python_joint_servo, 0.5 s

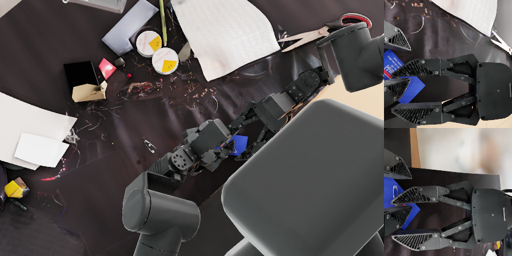R joints -22 -66 80 -110 -21 -9 23, 190 -65 22, -4 83 -56, 100 2 -4, 44. L joints 1 30 -51 -122 -23 42 -49, 224 -65 16, 3 -67 -74, -100 -2 -3, 46. Camera 138 91 1028, 14 -11 -98, -60 -80 0
right.servo_j([-0.386, -1.160, 1.404, -1.916, -0.372, -0.150, 0.405])
right.gripper.move(0.044)
left.servo_j([0.020, 0.516, -0.883, -2.132, -0.395, 0.738, -0.847])
left.gripper.move(0.046)

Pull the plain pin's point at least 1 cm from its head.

right.servo_j([-0.386, -1.162, 1.405, -1.914, -0.369, -0.156, 0.412])
right.gripper.move(0.045)
left.servo_j([-0.017, 0.518, -0.909, -2.103, -0.398, 0.726, -0.879])
left.gripper.move(0.045)
